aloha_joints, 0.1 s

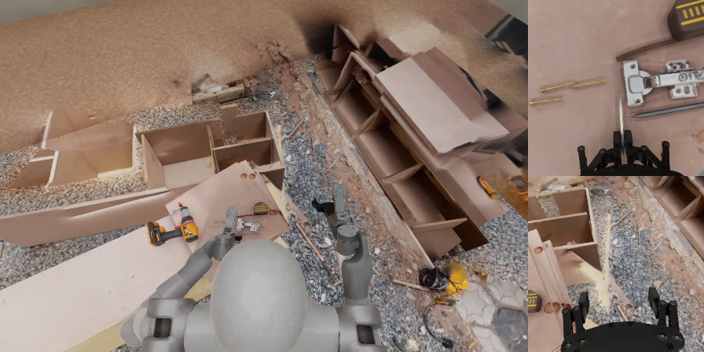R joints -8 18 1 -126 25 60 -8, 472 -232 271, 82 9 -56, 12 -99 2, 70. L joints -5 31 42 -103 -71 42 53, 376 155 40, 46 -3 -89, -7 -100 -1, 5. Camera -3 8 1272, 50 1 -87, 5 -100 1
[-0.079, 0.538, 0.741, -1.794, -1.234, 0.727, 0.930, 0.07, -0.134, 0.316, 0.022, -2.194, 0.438, 1.052, -0.140, 1.00]

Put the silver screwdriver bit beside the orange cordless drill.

[-0.071, 0.547, 0.728, -1.817, -1.246, 0.733, 0.938, 0.00, -0.134, 0.316, 0.022, -2.194, 0.438, 1.052, -0.140, 1.00]
